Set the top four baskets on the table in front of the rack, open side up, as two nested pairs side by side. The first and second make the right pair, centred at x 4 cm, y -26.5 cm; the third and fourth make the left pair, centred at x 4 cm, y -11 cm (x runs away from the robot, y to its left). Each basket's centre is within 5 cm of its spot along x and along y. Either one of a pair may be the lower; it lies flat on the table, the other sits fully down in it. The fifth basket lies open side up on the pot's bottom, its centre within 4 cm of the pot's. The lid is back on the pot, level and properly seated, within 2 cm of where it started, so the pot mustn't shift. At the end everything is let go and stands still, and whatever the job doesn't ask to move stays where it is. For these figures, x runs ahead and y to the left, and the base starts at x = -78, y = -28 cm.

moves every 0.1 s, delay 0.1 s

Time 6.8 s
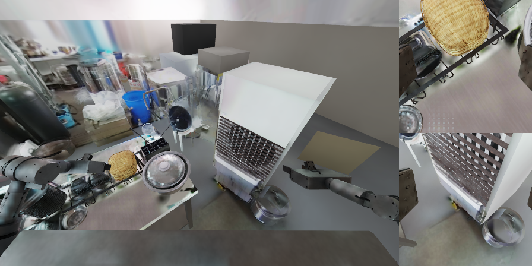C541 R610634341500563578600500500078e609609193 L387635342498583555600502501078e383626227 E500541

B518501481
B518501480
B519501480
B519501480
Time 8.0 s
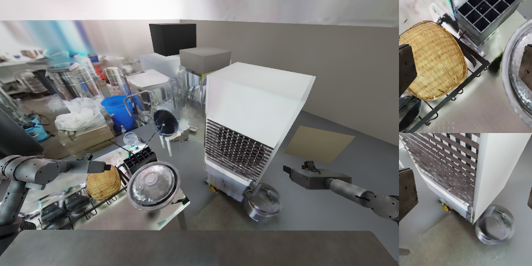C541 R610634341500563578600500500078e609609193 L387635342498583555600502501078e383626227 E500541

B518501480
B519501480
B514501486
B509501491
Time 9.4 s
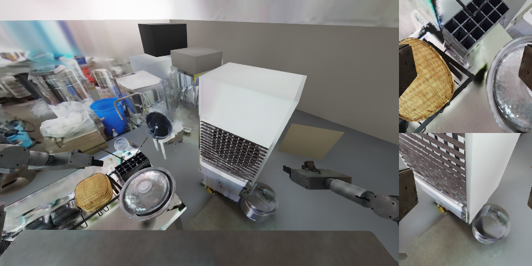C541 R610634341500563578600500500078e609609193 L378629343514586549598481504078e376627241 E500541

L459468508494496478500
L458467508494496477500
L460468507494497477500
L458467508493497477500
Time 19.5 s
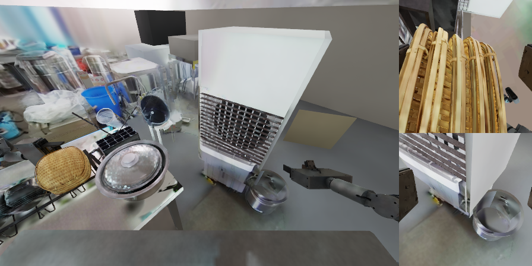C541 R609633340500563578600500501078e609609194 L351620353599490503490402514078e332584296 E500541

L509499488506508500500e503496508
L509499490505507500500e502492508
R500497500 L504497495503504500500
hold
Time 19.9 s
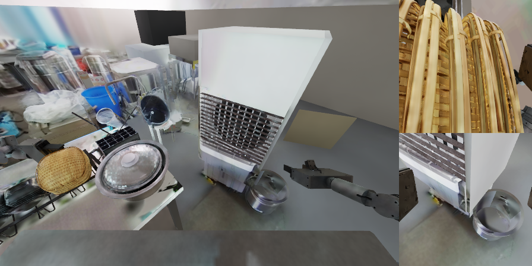C541 R610632341500563578600500500078e609609194 L355619349599489490490401506078e334584299 E500541

hold
hold
L500500500500501500460
L500500500500501500460
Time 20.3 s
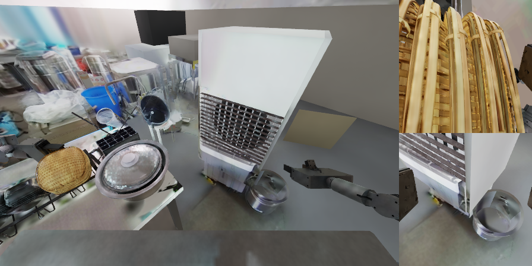C541 R610632340500563578600500500078e609609194 L355619349599489490490401506060e334584299 E500541

L500501500500500500460
L500501500502499500460
L500501500502499500460
L500501500502500500460
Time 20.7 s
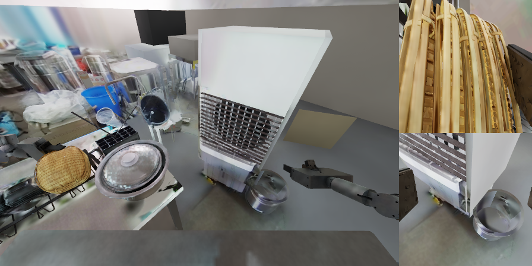C541 R609632341500563578600500501078e609609194 L356618349599487489488401509050e334584300 E500541

L501497500
L501492500
L501489499
L501488499502499501460
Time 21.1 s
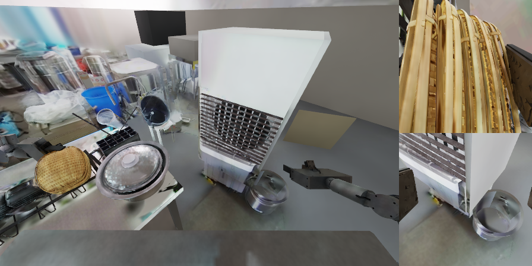C541 R610634341500563578600500500078e609609193 L355618349599488489489401508047e334583300 E500541

L501488499502499501460
R500502500 L501487498501500500460
R500503500 L502487497501500500460
R500506500 L503486497501500500460
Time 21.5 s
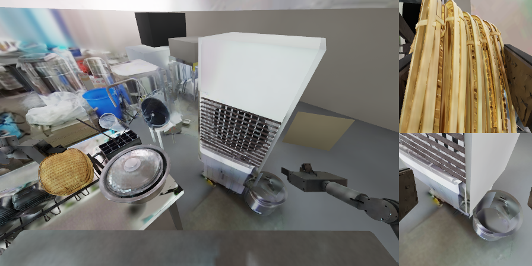C541 R610641341500563578600500501078e608607192 L356621348599489490489401506044e335584299 E500541

R500506499 L502481497500500500460
R500506499 L501478497500500500460
R500507499 L499471497
R500508500e500504499 L497465498e474411527
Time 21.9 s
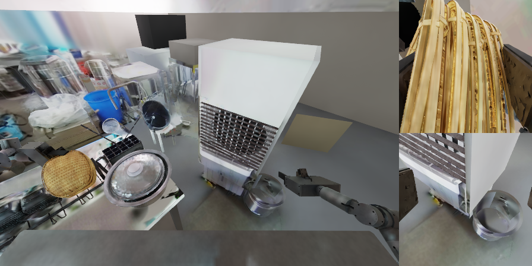C541 R610648341500563578600500500078e607606191 L355619348599490491490401505043e334585297 E500541

R500509500e500509500 L497465494501500501490e462369542
R500507499e501514500 L493462496498497503490e461353547
R499506499e502525500 L490456491498494508490e458335537
R500507499e503535501 L489453485497491511490e458325522
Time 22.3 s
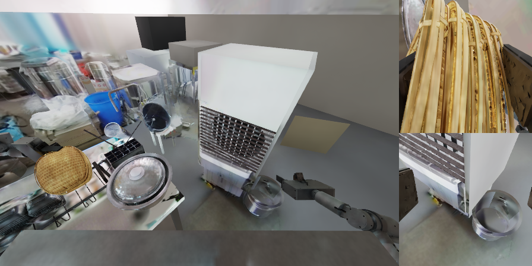C541 R610656341500563578600500501078e607608190 L355614347599491490491400501043e329583288 E500541

R500507499e504545501 L490453478495489513490e461324502
R500512500e502547501 L491455475495488513490e470343480
R500511500e501541501 L491467480498493511490e485383486
R500505500e501531501 L493478489500495508490e492423489
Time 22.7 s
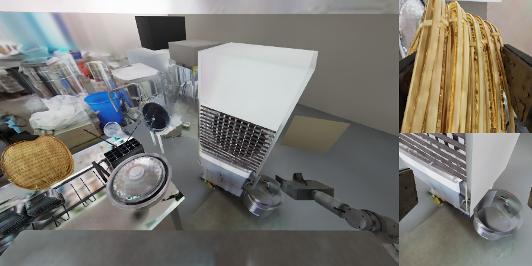C541 R609654340499563578600500500078e606606190 L350588340599511504510401503043e312551264 E500541

Re501523501 L497490495499498504490e497436506
R500496500e501519501 L499499498e499446518
R500495500e501518501 Le500448521
R500496500e501518501 Le500448520
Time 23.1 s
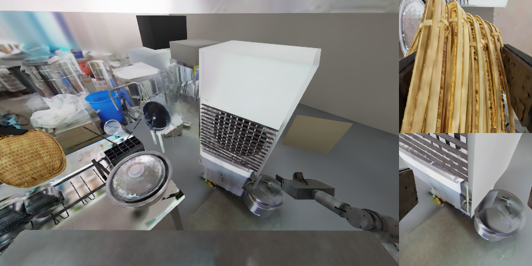C541 R609653341499563578600501500078e607607190 L350586338599514506514401504043e310545257 E500541

R500497500e500518501 Le500448520
Re500518501 Le500448520
Re500518501 Le500448520
Re500518501 Le500448520
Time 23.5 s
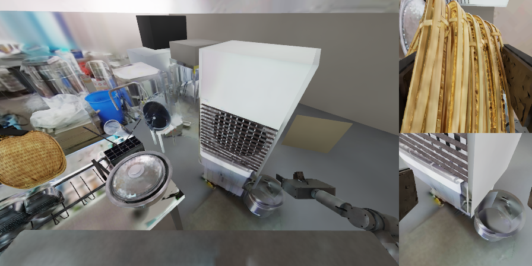C541 R609653341499563578600501500078e607607190 L350586338599514506514401505043e310545256 E500541

Re500518501 Le500448520
B497498506
B494497511
B491496517
B489495519
B489495520
B488495521
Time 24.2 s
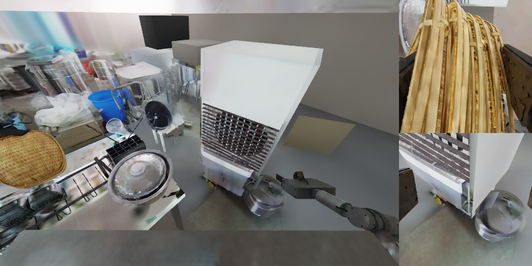C541 R609652341499563578600501500078e607607190 L350586338599514505514401505043e310545257 E500541

B488496521
B488496521
B488496521
B488495521
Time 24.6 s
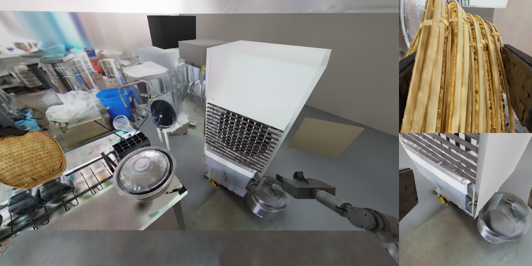C541 R609652341499563578600501500078e607607190 L350586338599514505514401505043e310545257 E500541

B488495521
B488495521
B488496521
B488496521
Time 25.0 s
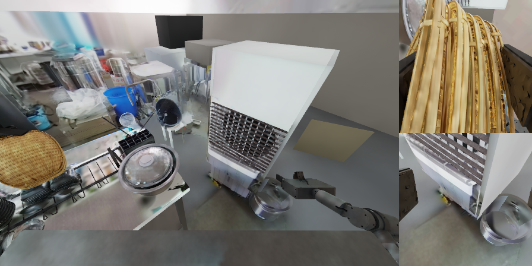C541 R609652341499563578600501500078e607607190 L350586338599514505514401505043e310545257 E500541

B488496521
B488495521
B488495521
B489495521
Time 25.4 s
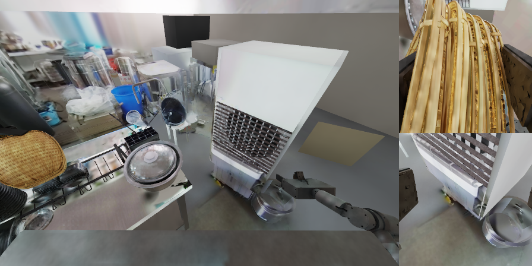C541 R609652341499563578600501500078e607607190 L350586338599514505514401505043e310545257 E500541

B489496521
B489496521
B488496521
B488496521
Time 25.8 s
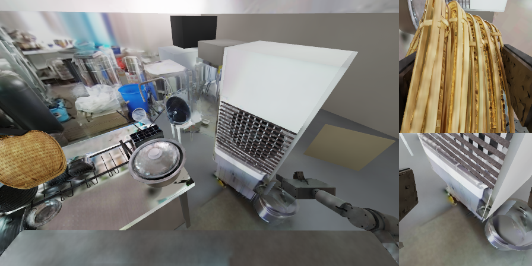C541 R609652341499563578600501500078e607607190 L350586338599514505514401505043e310545257 E500541

B488496521
B488496521
B488496521
B488495521
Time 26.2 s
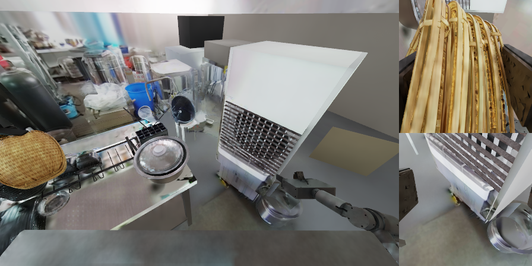C541 R609652341499563578600501500078e607607190 L350586338599514505514401505043e310545257 E500541

B488495521
B488495521
B488496521
B488496521
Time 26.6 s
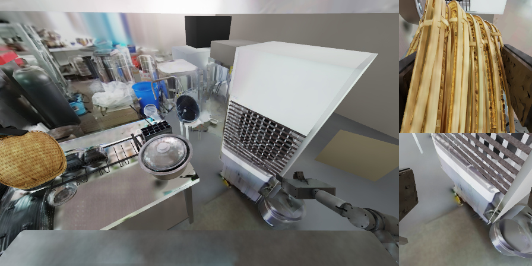C541 R609652341499563578600501500078e607607190 L350586338599514505514401505043e310545257 E500541

B488496521
B488496521
B488496521
B488496521
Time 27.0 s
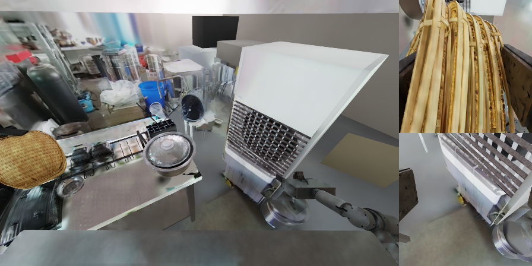C541 R609652341499563578600501500078e607607190 L350586338599514505514401505043e310545257 E500541

B489496521
B489495521
B489496521
B488495521
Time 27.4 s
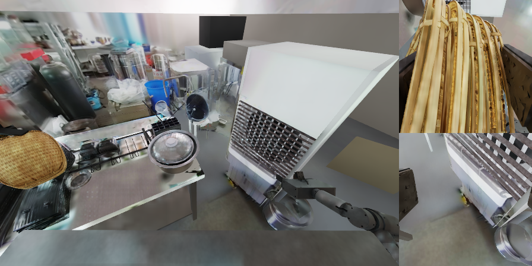C541 R609652341499563578600501500078e607607190 L350586338599514505514401505043e310545257 E500541

B488496521
B488496522
B488496522
B488496521
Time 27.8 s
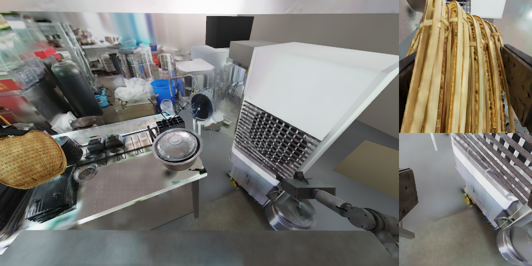C541 R609652341499563578600501500078e607607190 L350586338599514505514401505043e310545257 E500541

B488495521
B488495521
B488495521
B489496521
